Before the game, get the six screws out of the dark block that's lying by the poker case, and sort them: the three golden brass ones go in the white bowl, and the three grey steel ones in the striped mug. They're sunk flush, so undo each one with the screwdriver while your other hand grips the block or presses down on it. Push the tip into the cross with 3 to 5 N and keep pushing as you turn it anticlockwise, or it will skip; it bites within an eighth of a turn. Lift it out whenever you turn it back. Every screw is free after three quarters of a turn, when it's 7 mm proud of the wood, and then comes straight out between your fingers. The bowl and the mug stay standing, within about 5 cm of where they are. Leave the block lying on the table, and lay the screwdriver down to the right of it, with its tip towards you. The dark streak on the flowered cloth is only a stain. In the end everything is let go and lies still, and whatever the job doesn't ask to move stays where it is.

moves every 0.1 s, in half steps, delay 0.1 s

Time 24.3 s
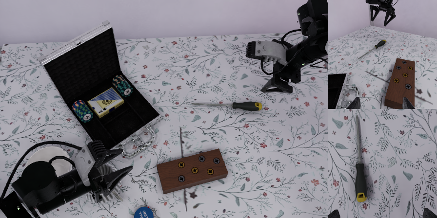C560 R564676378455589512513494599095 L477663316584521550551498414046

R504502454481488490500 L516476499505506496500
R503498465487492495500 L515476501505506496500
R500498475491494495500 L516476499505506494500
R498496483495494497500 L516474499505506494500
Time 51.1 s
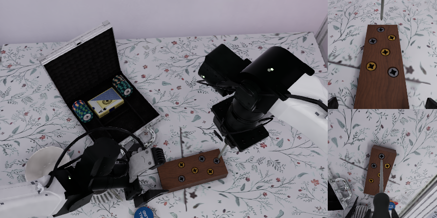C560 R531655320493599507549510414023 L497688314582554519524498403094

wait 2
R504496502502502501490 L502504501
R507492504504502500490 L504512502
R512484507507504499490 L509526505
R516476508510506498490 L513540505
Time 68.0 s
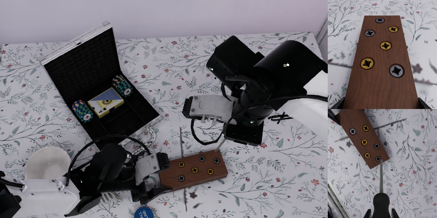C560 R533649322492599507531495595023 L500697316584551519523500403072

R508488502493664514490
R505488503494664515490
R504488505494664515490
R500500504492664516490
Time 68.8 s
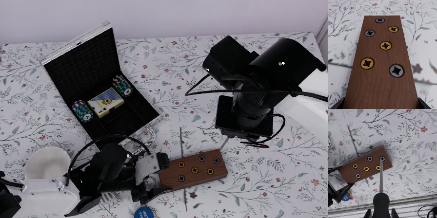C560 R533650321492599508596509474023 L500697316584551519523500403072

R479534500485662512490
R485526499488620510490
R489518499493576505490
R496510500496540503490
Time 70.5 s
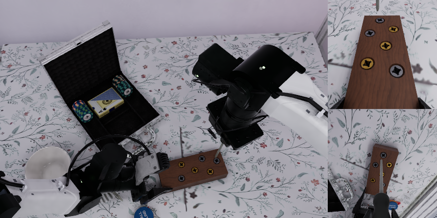C560 R529655321493600507548509413023 L500697316584551519523500403072

R516498504504502500490
R510504503
R502506501502500501490
R498504504502498501490
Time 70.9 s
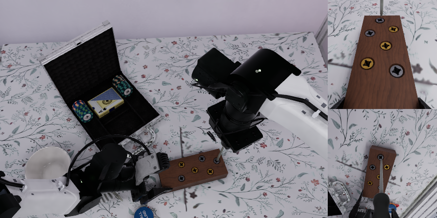C560 R530658320495600505548507412023 L500697316584551519523500403072

R497508505500500500490
R499518506497500496490
R499524506496500495490
R499532506492500494490
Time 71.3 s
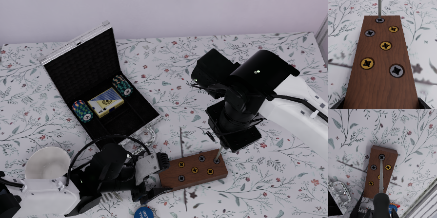C560 R530659321494600505548507412023 L500697316584551519523500403072

R501540507491500491490
R500534504493500492490
R500530504493500492490
R502530505493500492490
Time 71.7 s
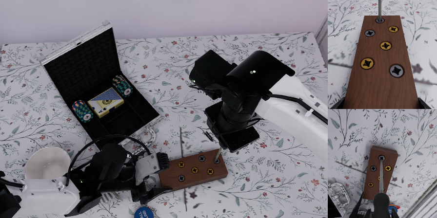C560 R529660321495600504548506412023 L500697316584551519523500403072

R502530505493500492490
R502530505493500492490
R502530505493500492490
R502530505493500492490
R503530504494500495490
R503530504494500495490
R503530504494500495490
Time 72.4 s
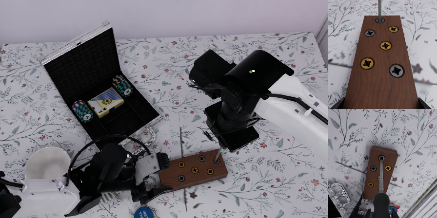C560 R529660321495600504548506412023 L500697316584551519523500403072

R501530503494500495490
R501530503494500495490
R501528503494500495490
R503504499500500500490
R505478496506498505490
R522448500513502505490
R541418504520504504490
R534430504518504505490
R523446503514502503490
R509472500508498502490
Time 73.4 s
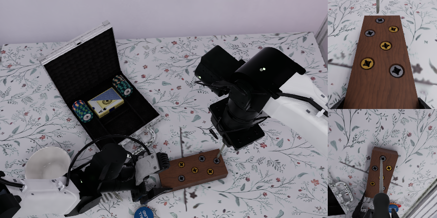C560 R531656321494600507546509412023 L500697316584551519523500403072

R498492499
R494502499502496501490
R490512497498496499490
R490510497
R492508498
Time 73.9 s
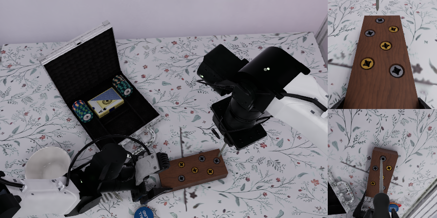C560 R531657321494600507546509412023 L500697316584551519523500403072

R495502497
R497498496
R497496496
R497496496
R497496496
R497496496
R497496496
R497496496
R497496496
R497496496
R497496496
R499496497
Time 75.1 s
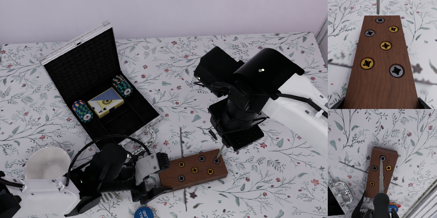C560 R530658321494600506547508412023 L500697316584551519523500403072

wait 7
R499508502498500499490
R496518503496500498490
R495526504494500495490
R495534504492500494490
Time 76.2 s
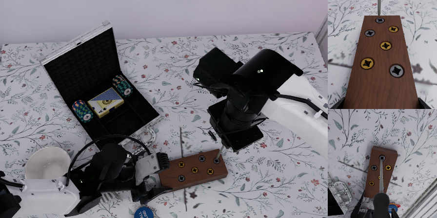C560 R530658321494600506547508412023 L500697316584551519523500403072

R496540507491500491490
R495542506491500491490
R497534505492500494490
R498524504494500495490
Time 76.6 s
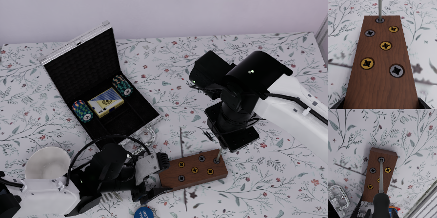C560 R530661321496600504547505412023 L500697316584551519523500403072

R499524502494500495490
R499524502494500495490
R499524502494500495490
R498524504494500495490
R499524502494500495490
R499524502494500495490
R499524502494500495490
R499524502494500495490
R499524502494500495490
R499524502494500495490
R499524502494500495490
R500522500496474495490
R500524500496450495490
R504522497498404495490
R506524497500368496490
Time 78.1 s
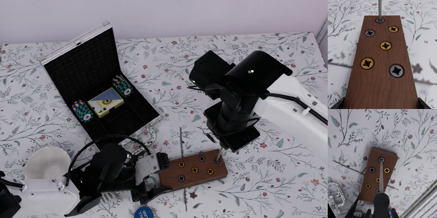C560 R530661321496600503558505418023 L500697316584551519523500403072

R509524496502342496490
R510522498503328495490
R509520500503322495490
R509520505503320495490
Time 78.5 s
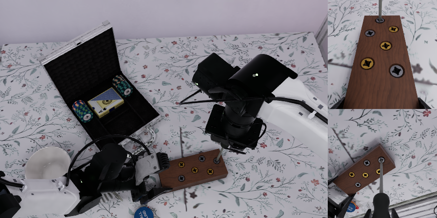C560 R531661320495600503596506474023 L500697316584551519523500403072

R508520506504318493490
R507520508504316493490
R503520511504314493490
R504520514504312493490
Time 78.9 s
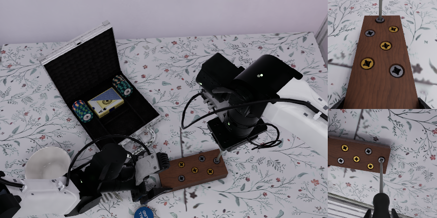C560 R533661321496600501585503553023 L500697316584551519523500403072

R501520514504310493490
R501520516504308493490
R496520516504306493490
R495520518504304493490
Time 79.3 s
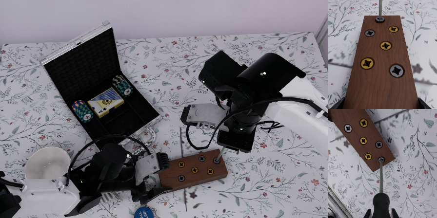C560 R533661322497600501519499598023 L500697316584551519523500403072

R492520516503302490490
R489520517503300490490
R491520513502348492490
R492520511498396495490
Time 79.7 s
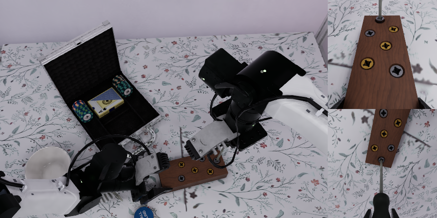C560 R533660323499600503441497581023 L500697316584551519523500403072

R495498506504440500490
R499476502509468505490
R501460498512484511490
R505442496515492515490
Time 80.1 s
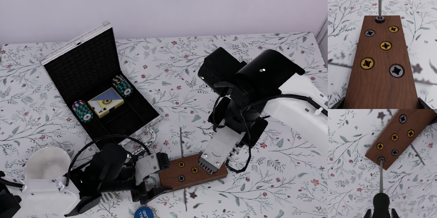C560 R532660324499600504418497557023 L500697316584551519523500403072

R505442496512524515490
R504444497509556516490
R504452497502602517490
R504458497499638520490
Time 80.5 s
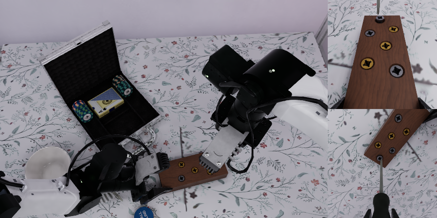C560 R533657323497600506424493565023 L500697316584551519523500403072

R505454498496662520490
R505452498496676520490
R507450499496682520490
R507454499497684519490
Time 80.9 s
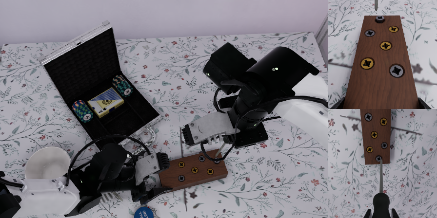C560 R533655323495600505483494598023 L500697316584551519523500403072

R510462498495686518490
R509466500495688518490
R508472502495692518490
R507476504495694518490
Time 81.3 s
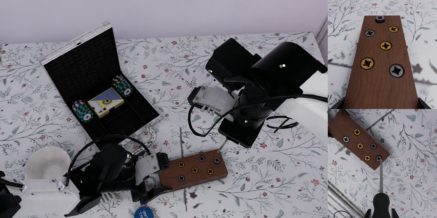C560 R534651322493600506559499580023 L500697316584551519523500403072

R498488504495696518490
R491500504492698519490
R486510504491700518490
R482516504489702517490
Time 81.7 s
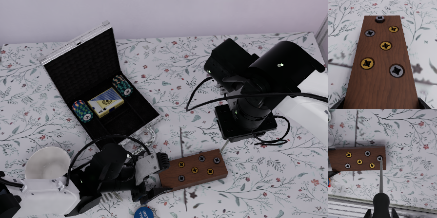C560 R534652321493600506599506513023 L500697316584551519523500403072

R480522503489704517490
R477526501487706516490
R479520500491660513490
R486512501494614511490
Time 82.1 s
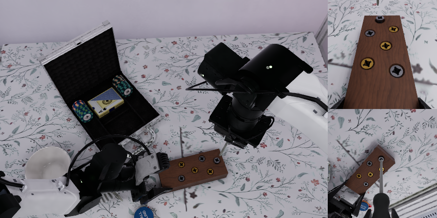C560 R532655321494600506579508439023 L500697316584551519523500403072

R489504503498572508490
R494496503502540505490
R496494503503524504490
R497494501501514503490
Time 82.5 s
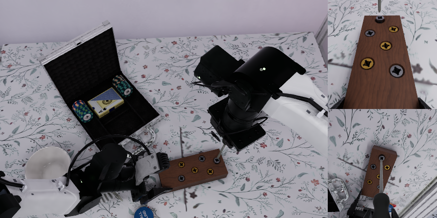C560 R531657321494600506552508415023 L500697316584551519523500403072

R497494501501510503490
R499494502501508503490
R499494502501506503490
R499494502502506501490
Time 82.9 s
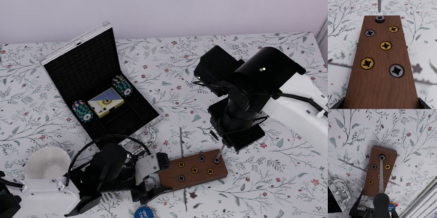C560 R530657321494600506550508414023 L500697316584551519523500403072

R499494502502506501490
R499494502502506501490
R499494502502506501490
R499494502502506501490
R499494502
R499494502
R499494502
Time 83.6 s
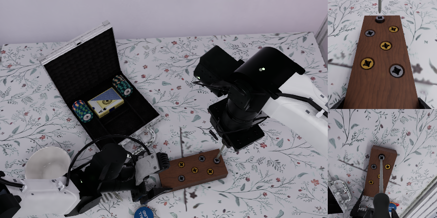C560 R530657321494600506548508413023 L500697316584551519523500403072

R499494502
R498504504500500500490
R500516504497500496490
R499526506496500495490
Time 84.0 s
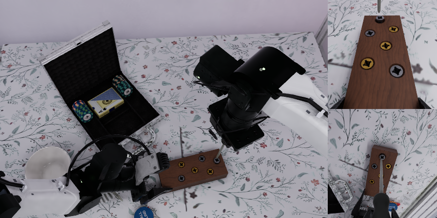C560 R530657321494600506547508412023 L500697316584551519523500403072

R499532506494500495490
R499532506494500495490
R499532506494500495490
R501526503496474495490
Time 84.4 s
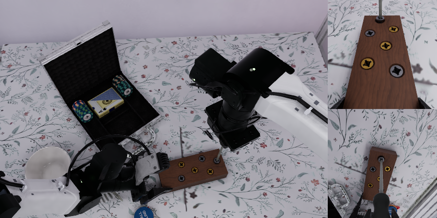C560 R530660321496600503547505412023 L500697316584551519523500403072

R503522499497450496490
R505522498498402495490
R506522497500364496490
R509522496502338496490
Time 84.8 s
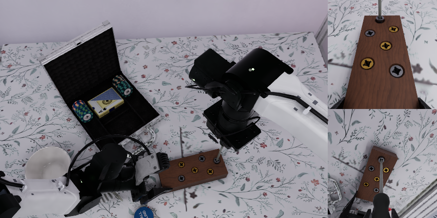C560 R530660321496600503566505425023 L500697316584551519523500403072

R511520497504324497490
R512520499505316496490
R511520501506312497490
R511520506505308496490
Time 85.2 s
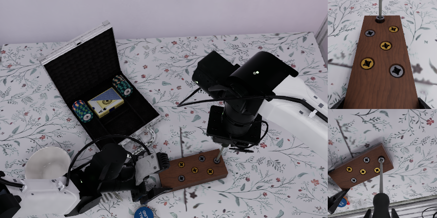C560 R531660320496600502599505489023 L500697316584551519523500403072

R510520507505302496490
R506520510504296493490
R505520512504292493490
R503520511503334495490
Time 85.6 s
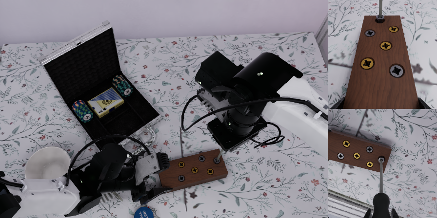C560 R533660321497600501579502561023 L500697316584551519523500403072

R502520510501378498490
R502500505505422503490
R504480502510456507490
R505462498513476514490
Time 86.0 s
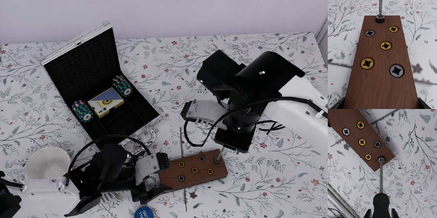C560 R533660322498600501536499593023 L500697316584551519523500403072

R507446495516484517490
R499440497515518519490
R490446502510546519490
R473462508503590520490
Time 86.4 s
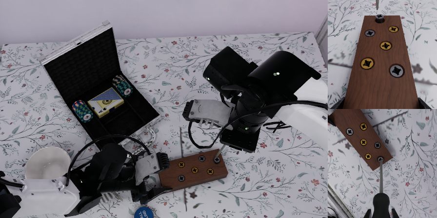C560 R533655321493600506534496594023 L500697316584551519523500403072

R461472513499624520490
R459486513492648520490
R468502510487660520490
R481514506484670518490
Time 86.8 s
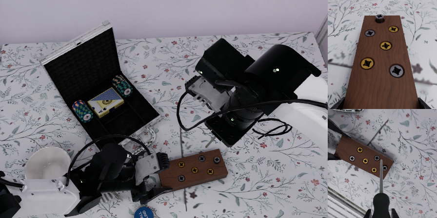C560 R527650323488599511577502563023 L500697316584551519523500403072

R489518503481674519490
R488522501481676519490
R487526500481676519490
R483530498481678519490
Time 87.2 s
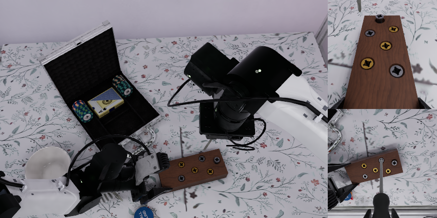C560 R525653322490599510599511488023 L500697316584551519523500403072

R480534496479678518490
R483530498484630514490
R489524499488582510490
R496518500493542505490
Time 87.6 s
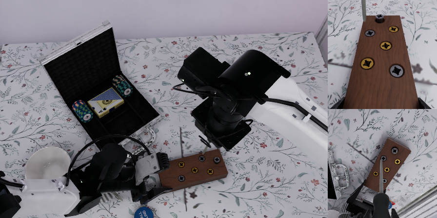C560 R522656322491599510563514424023 L500697316584551519523500403072

R498512499495520504490
R498512499496510503490
R499512497
R501510498
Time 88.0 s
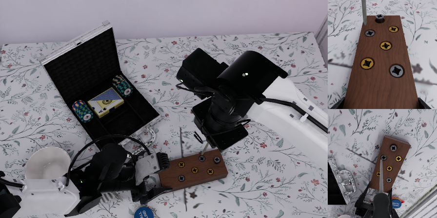C560 R522657322490599510553514416023 L500697316584551519523500403072

R501510498
R501508498
R501508498
R501508498
R501508498
R501508498
R501508498
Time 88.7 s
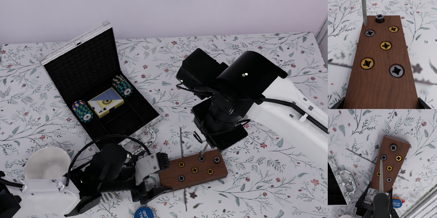C560 R522657322490599510552513416023 L500697316584551519523500403072

R501506498
R502500501
hold
R502496501
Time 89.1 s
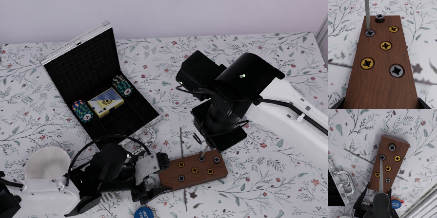C560 R522658321490599509552512416023 L500697316584551519523500403072

R502496501
R502496501
R502496501
R502496501
R502496501
R502496501
R501508503499500497490
R498518504497500496490
R498526504495500493490
R497534505493500492490
R497540505493500492490
R498536504493500492490
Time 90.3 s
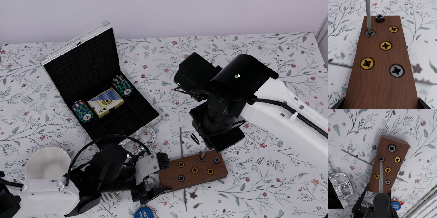C560 R521661322492599507552510415023 L500697316584551519523500403072

R500526500497474494490
R501526498497450494490
R504526497502404492490
R506526497505366491490
